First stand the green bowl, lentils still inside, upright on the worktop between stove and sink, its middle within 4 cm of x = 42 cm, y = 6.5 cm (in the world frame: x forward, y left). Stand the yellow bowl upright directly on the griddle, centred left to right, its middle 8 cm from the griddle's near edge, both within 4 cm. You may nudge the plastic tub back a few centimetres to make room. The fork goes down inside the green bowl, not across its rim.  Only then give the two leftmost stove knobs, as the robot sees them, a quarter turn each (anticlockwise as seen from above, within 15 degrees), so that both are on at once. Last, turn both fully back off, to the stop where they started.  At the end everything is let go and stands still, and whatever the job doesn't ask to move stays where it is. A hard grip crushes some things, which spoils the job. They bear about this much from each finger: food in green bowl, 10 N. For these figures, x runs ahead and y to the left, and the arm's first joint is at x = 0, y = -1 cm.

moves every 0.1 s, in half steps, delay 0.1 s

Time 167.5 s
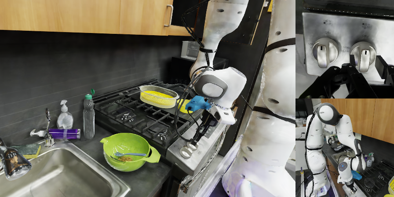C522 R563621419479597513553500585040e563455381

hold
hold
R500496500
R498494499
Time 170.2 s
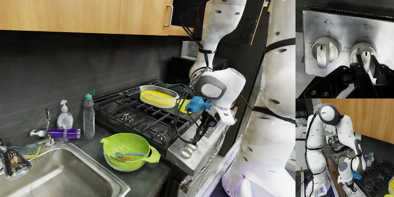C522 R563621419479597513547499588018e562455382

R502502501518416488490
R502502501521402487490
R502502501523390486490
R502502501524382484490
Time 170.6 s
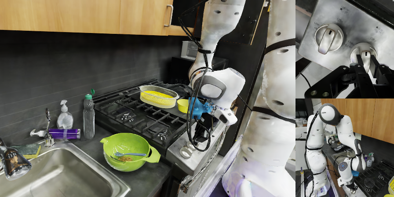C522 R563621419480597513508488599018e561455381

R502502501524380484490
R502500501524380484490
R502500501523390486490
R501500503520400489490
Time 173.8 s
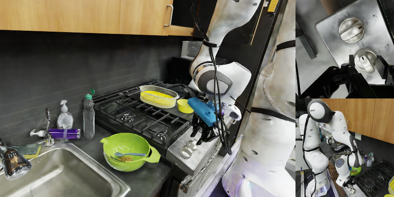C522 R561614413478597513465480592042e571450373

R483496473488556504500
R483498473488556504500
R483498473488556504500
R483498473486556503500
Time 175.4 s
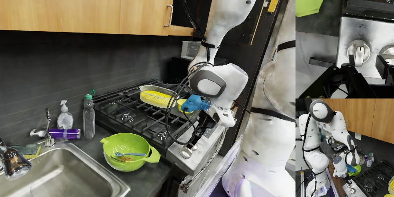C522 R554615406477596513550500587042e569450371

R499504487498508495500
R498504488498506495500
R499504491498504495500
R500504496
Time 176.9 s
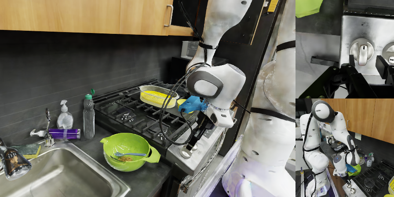C522 R554616404480597513553500585042e566451371

R492526503
R490528504
R490530504
R491528505
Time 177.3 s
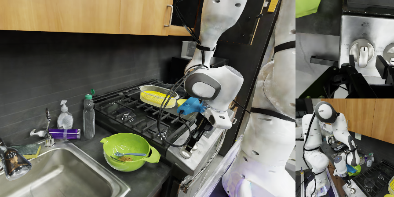C522 R554618404481597513554499584042e562452373

R492524503
R492518503
R493514501
R493510501
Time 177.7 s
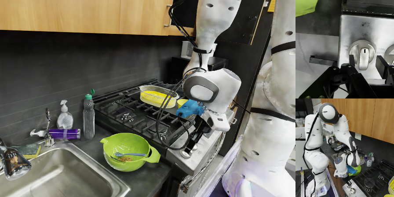C522 R554620405482598513553499585042e559453374

R493508501
R491506501500498506500
R491506501500498506500
R496504500
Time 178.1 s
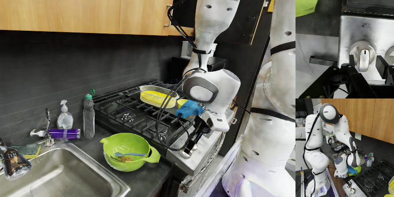C522 R553621405481597513553499585042e558454374

hold
hold
hold
hold
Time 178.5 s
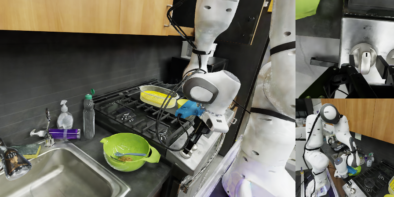C522 R552621405480597513553500585042e557454374

hold
hold
R500498496
R498498495
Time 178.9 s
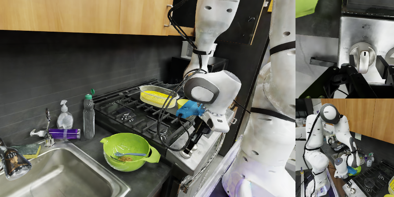C522 R553621405480597512553500585042e557454375

R497498497
hold
hold
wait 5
R498498499502500501460
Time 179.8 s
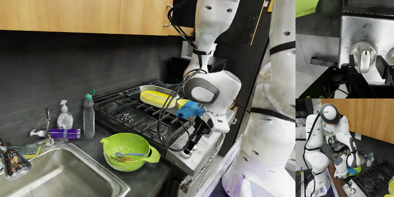C522 R553621405480597512553500585042e557454375

R498498499502500501460
R500498500502498501461
R500500500503498499471
R500500500503488497481
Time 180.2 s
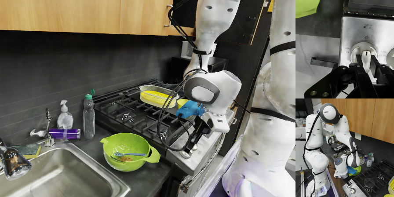C522 R553621405479597512553500585018e558454374

R500500500500500500500
hold
hold
R500500500500502500514
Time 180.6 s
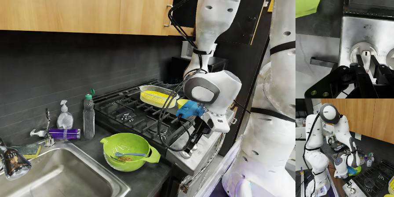C522 R553621405479597512552500585018e558454374

R500500500503490499500
R500500500505480498500
R500500500509456495492
R502500501515436491485
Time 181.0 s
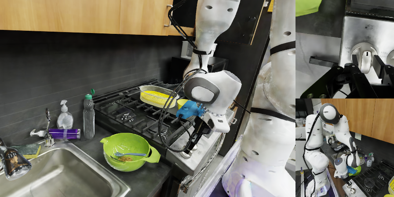C522 R552621404479597512545499589029e558454374

R505500504520414489489
R504502500522400488500
R504502500524386484500
R504502500527378483500
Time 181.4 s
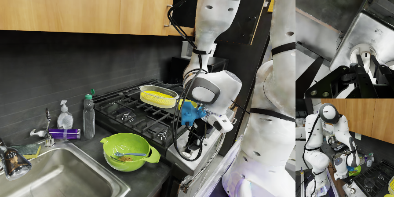C522 R552621405479597513502487599018e557454373

R504502500527378483500
R506502502527380483500
R507504503524390484500
R507504505521398485500
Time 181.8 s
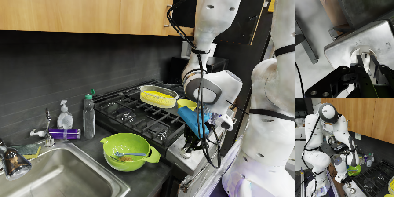C522 R552621404478597512446477581018e556454371

R508506508519418486500
R507506509515434489500
R506506511512456492500e484506502
R506506511507472494500e488506504
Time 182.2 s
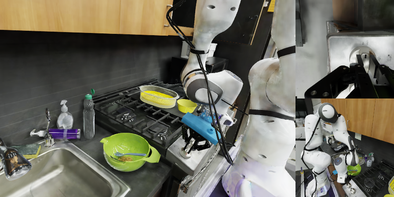C522 R552621403478597512421475556018e555454369

R505504513506484496500
R505504513503490497500
R505504513503492497500
R505504513503494497500
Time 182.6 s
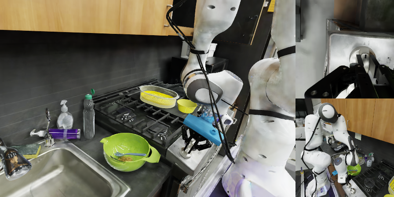C522 R552621403478597512418475552018e555454369

R505504513
R505504513
R505504513
R504504510
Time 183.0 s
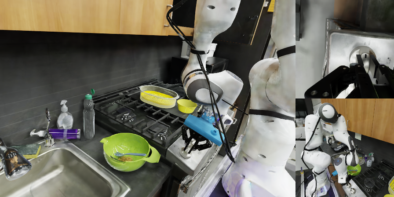C522 R552621404478597512417475550018e555454370

R502502510
R502502505
hold
hold
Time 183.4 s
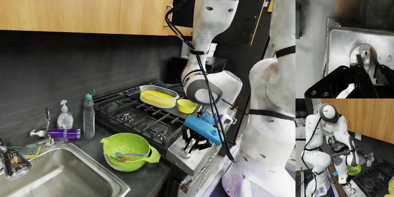C522 R553621405479597512417475550018e554454370

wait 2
R498500499497512501500
R498500499495522502500
R498500499489548506500
R498498499485568509500
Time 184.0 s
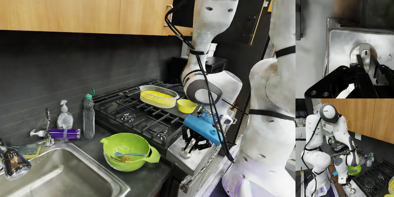C522 R553621405479597512422476557018e554454371

R498498499480590511500
R498498499478604512500
R498496499475618513500
R498496499474626515500
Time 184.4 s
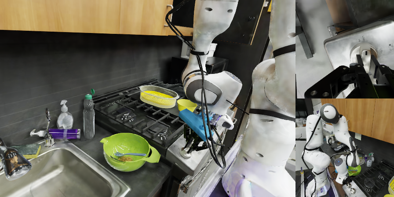C522 R553622405479597512451479585018e555455372

R498494499474628515500
R498494499474626515500
R498494499476616512500
R500494500478606510500
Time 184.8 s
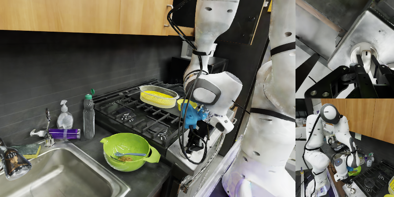C522 R553622405478597512511490599018e556454374

R500494500482586508500
R500494500486570507500
R500494500491546505500
R500494500495528502500
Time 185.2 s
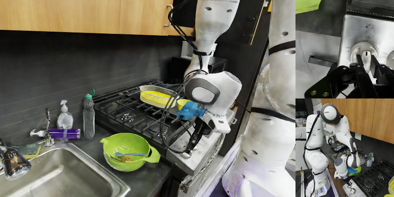C522 R553622405479597512550500587018e557455376

R500494500498516499500
R500494500498512499500
R500492500498510499500
R500492500498510499500
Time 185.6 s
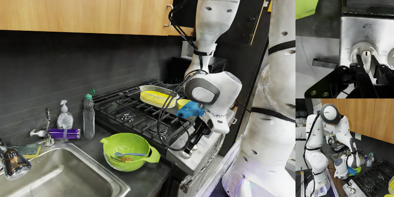C522 R553622405478597512555502583018e558454376

R500492500501506498500
R500494500
R500494500
R500494500
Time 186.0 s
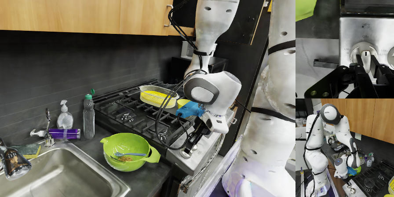C522 R553622405479597512558502582019e558455376

R500494500
R500494500
R500494500500500500523
R500492500500500500523
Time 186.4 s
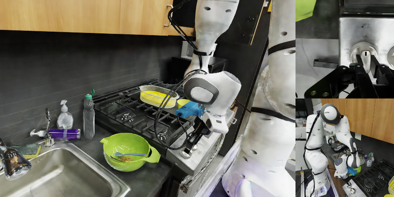C522 R553622405480597512558502581021e558454375

R502478496499498502521
R504468491498498504512
R509466489501488503500
R514468488502476501500
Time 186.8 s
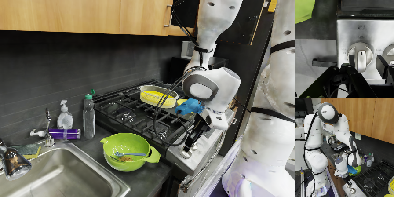C522 R553618406482597513559500581042e562452374

R516478494504462500500
R518488499507450499500
R518496503510444498500
R520502504510442498500
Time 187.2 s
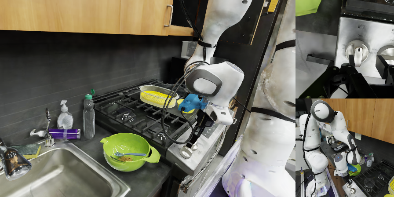C522 R554614407481597514542496590042e569450371

R521504507509442495500
R521506507509440495500
R520506508509440495500
R521506507509440495500
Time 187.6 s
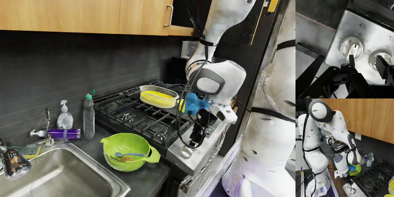C522 R556613409481597514520490597042e571450371

R523508507509440495500
R521508507509440495500
R521510507509440495500
R519510506509440495500
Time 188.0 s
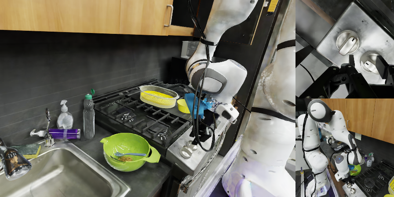C522 R558613412481597514489484598042e572449371

R519512506509440495500
R518514508509440495500
R516514509508440497500
R515516511508440497500
